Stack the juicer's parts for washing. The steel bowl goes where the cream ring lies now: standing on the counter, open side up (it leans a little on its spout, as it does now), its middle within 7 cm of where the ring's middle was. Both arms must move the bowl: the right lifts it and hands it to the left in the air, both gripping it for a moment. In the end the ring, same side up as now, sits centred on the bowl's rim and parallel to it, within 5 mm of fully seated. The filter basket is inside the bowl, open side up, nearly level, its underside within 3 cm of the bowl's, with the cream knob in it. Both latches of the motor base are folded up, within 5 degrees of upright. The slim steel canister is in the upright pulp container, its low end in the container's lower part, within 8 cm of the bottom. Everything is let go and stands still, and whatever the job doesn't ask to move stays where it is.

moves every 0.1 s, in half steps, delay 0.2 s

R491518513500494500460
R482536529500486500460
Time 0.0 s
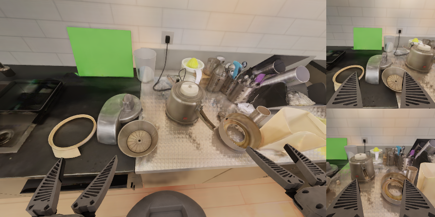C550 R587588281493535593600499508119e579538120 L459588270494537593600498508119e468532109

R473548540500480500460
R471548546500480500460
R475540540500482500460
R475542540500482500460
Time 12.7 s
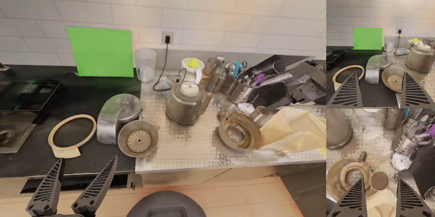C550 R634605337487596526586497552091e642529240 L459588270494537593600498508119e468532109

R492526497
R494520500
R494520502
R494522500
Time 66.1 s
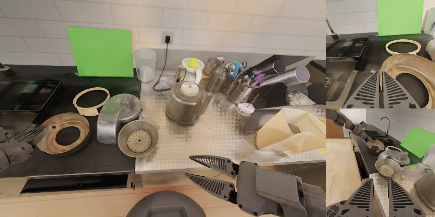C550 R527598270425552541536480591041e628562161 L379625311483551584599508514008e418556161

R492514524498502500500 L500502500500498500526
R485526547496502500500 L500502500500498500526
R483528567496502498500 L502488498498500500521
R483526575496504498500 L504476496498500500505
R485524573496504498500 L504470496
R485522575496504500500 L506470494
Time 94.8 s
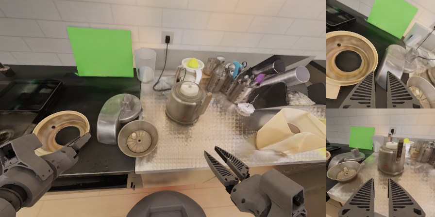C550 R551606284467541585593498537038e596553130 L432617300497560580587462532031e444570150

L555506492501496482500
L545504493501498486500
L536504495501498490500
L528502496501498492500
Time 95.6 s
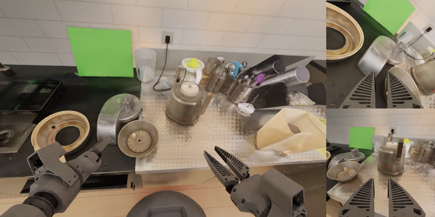C550 R551606284467541585593498537038e596553130 L451620298506558581577446534031e455573146

L510500497
L510500497498500496500
L512500497
L510500499500500498500
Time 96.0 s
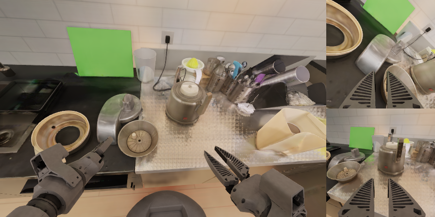C550 R551606284467541585593498537038e596553130 L453620298507558581576444534031e456573146

L506500498
hold
hold
hold
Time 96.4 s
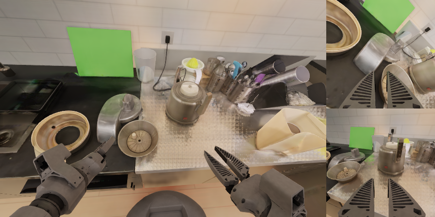C550 R551606284467541585593498537038e596553130 L455620297508558581575443534031e457573146

L512512505
L523522510
L518518507
L510518505
L512520505
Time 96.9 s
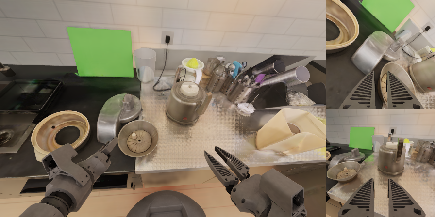C550 R551606284467541585593498537038e596553130 L457622299508558581575443534031e458573146

L512520505
L506514502
L506512500
L506512502
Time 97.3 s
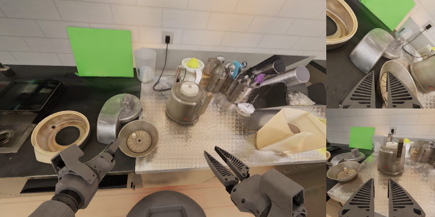C550 R551606284467541585593498537039e596553130 L460626300508558581575443534031e458574147

L506512500
L506512502
L506512502
L506512502
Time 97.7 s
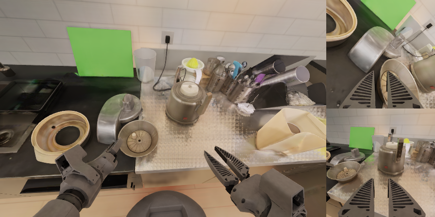C550 R551606284467541585593498537039e596553130 L461628300508558581575443534031e459574147

L504508502
L502504500
hold
hold
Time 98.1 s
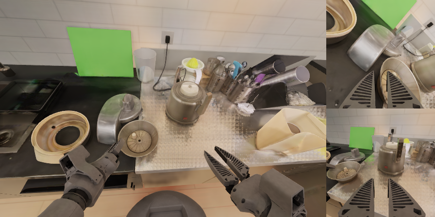C550 R551606284467541585593498537039e596553130 L462629301508558581575443534032e459574147

hold
L500500500500500500468
L500500500500500500468
L500500500500500500486
hold
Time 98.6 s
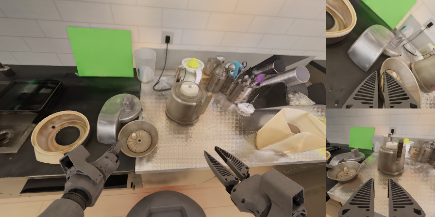C550 R551606284467541585593498537039e596553130 L462629301508558581575443534009e459574147

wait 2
L500476500
L500450500
L484428503
L470424504504498500496
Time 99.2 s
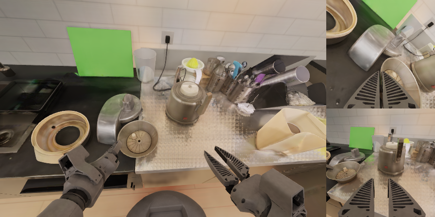C550 R551606284467541585593498537039e596553130 L462627300507559580575443535004e459574148

L442426504506498502496
L426426503506500504496
L424440503504500506496
L439452506506500504496
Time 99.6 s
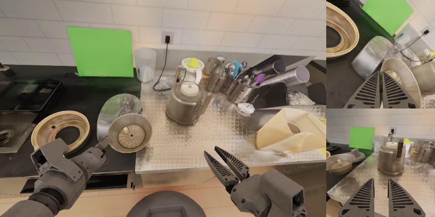C550 R551606284467541585593498537039e596553130 L452614299506558581574443535004e458575149

L440460504504500504496e450482498
L436470501504500502496e440476492
L426478501504498504496
L428484499504498504496
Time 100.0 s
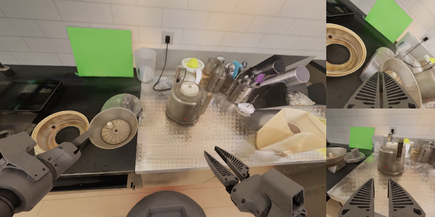C550 R551606284467541585593498537039e596553130 L438606300504556583576444534004e450573150

L432486499
L432492499504500502496e453470491
L430494501504500504496e453468491
L424496499
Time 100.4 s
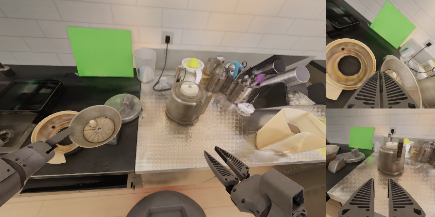C550 R551606284467541585593498537039e596553130 L423603299501554584576445534004e442569149

L424494499502498504496
L426492499504498504496
L456492501
L454490501
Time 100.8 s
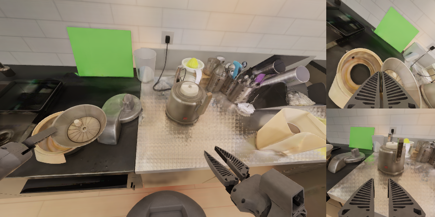C550 R551606284467541585593498537039e596553130 L409603298499553585577447534004e435564148

L446488502504500502496
L440490502
L452490503
L460488501504500502496
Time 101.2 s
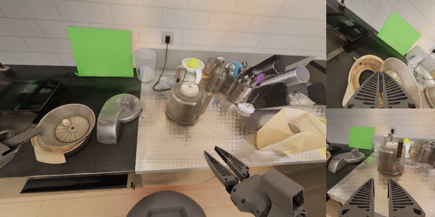C550 R551606284467541585593498537039e596553130 L398603298498552585578447534004e431562149

L468488502
L472490502
L476490502502498502496
L482490503
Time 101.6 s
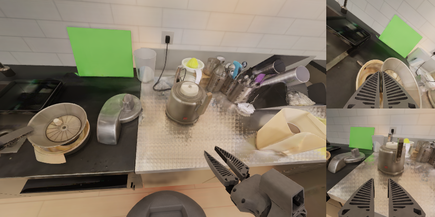C550 R551606284467541585593498537039e596553130 L391602298497551586578448533004e428559149

L486488503
L486490503
L486490505
L486490503
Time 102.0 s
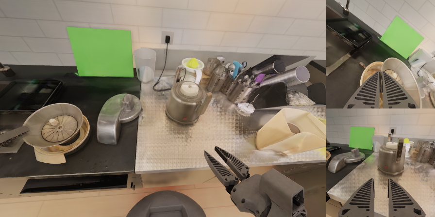C550 R551606284467541585593498537039e596553130 L388602297496551586578448534004e427559150

L486488503
L492488503
L496490504
L498490504
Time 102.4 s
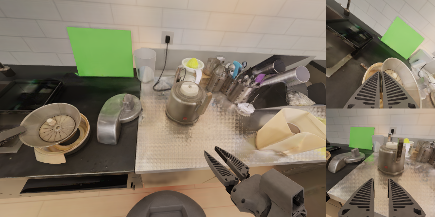C550 R551606284467541585593498537039e596553130 L386602297496551586578448534004e426558150

L498490504
L498490504
L498492504
L500494502
L500496502
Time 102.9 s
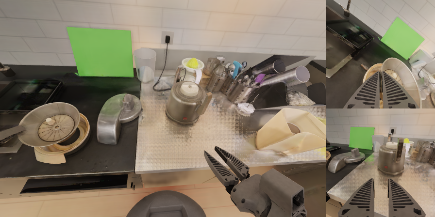C550 R551606284467541585593498537039e596553130 L385602298496550586579448534004e425558150

L500496502
hold
hold
hold
hold
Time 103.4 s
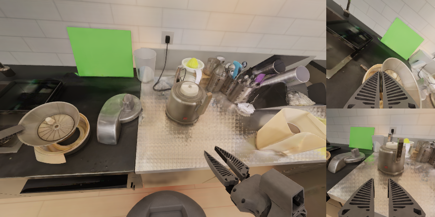C550 R551606284467541585593498537039e596553130 L385601298496550586579448534004e426558150

L496524502498492500496
L492546503496484500496
L496538502496488500496
L496530502498494504496
L494534504495496508496
L498536502496498506496
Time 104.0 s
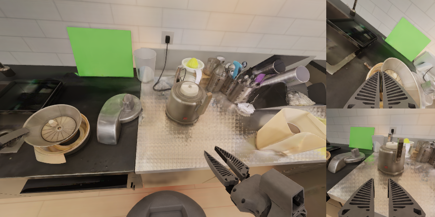C550 R551606284467541585593498537039e596553130 L384607298490552585576449540004e428561151

L496522500
L496520498
L498522498
L496524498
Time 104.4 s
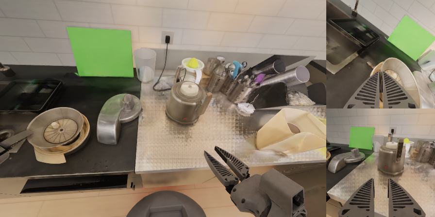C550 R551606284467541585593498537039e596553130 L383612299487553584577452542004e429562152

L498516498
L498514498
L500514498
L498516498
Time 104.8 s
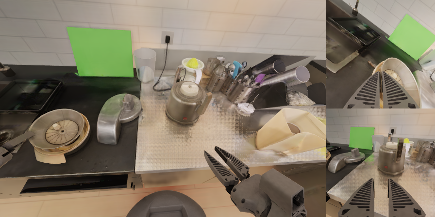C550 R551606284467541585593498537039e596553130 L383615299487553584577452542004e429562152

L498516500
L498516500
L500510500
L500506500
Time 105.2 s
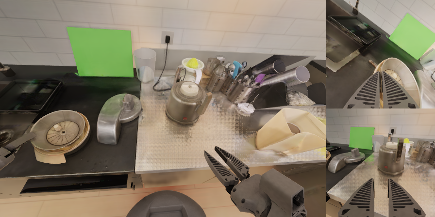C550 R551606284467541585593498537039e596553130 L383617299487553584577452542004e429562152

L500504498
L500504498
L500504498
L500504498
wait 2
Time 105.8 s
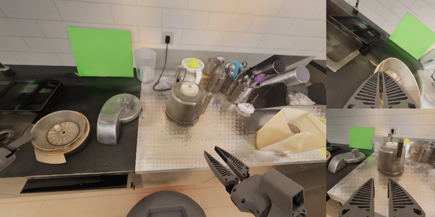C550 R551606284467541585593498537039e596553130 L382618299487553584577452542004e429562153

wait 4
L500500500500500502514
L500500500500500502510
L502500500500500500508
L500504498
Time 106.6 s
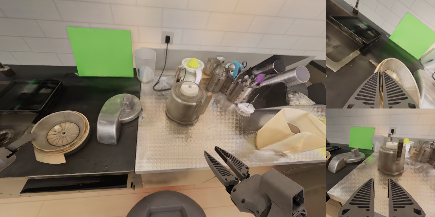C550 R551606284467541585593498537039e596553130 L382618299487553584577452542009e429562152

L500504498
L500504498
L495490492
L487476487
L483466487
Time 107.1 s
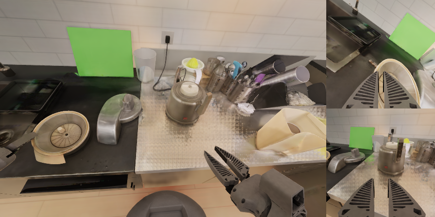C550 R551606284467541585593498537039e596553130 L382617299487553584577452542012e429562152

L485464487
L492478493
L498492498
hold
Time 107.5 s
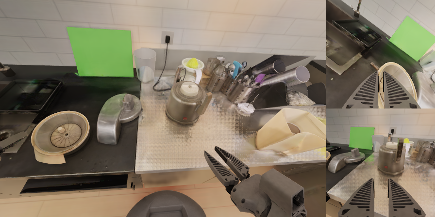C550 R551606284467541585593498537039e596553130 L379612297487553584577452542012e428561151

hold
L502496502
L502496502
hold
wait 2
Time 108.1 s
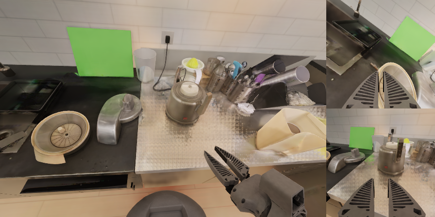C550 R551606284467541585593498537039e596553130 L379611296487553584577452542012e428560150

L503490490497504508540
L508480478497510518540
L513472465494516526540
L515466459494518530540
L517466457494520532532
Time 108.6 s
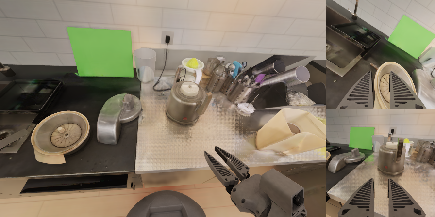C550 R551606284467541585593498537039e596553130 L380608294487553584583459539052e427557147

L517466457494522532516
L517466455494522532505
L519468455492520531500
L519472459492518527500
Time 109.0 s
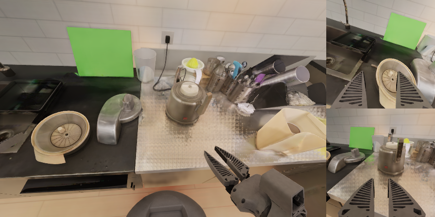C550 R551606284467541585593498537039e596553130 L383600286486553583594480528088e426548137

L517474465494516526500
L509488481497510514500
L507498492
hold
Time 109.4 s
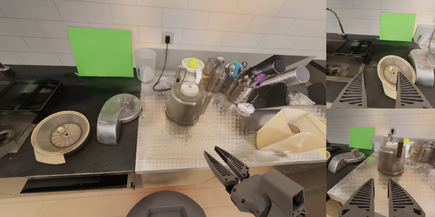C550 R551606284467541585593498537039e596553130 L386595279486554583598499517088e426538130

hold
hold
hold
hold
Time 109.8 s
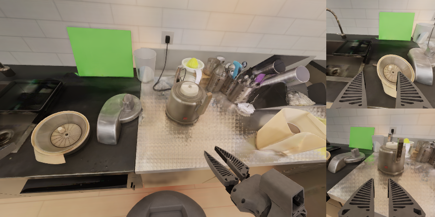C550 R551606284467541585593498537039e596553130 L386595278486555583599500517088e427537129

hold
hold
hold
hold
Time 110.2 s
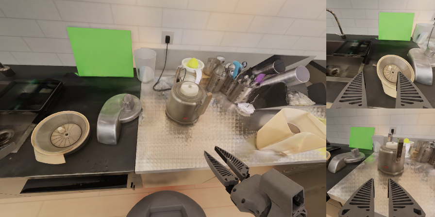C550 R551606284467541585593498537039e596553130 L387594278487555583599500516088e427537129

hold
hold
hold
hold
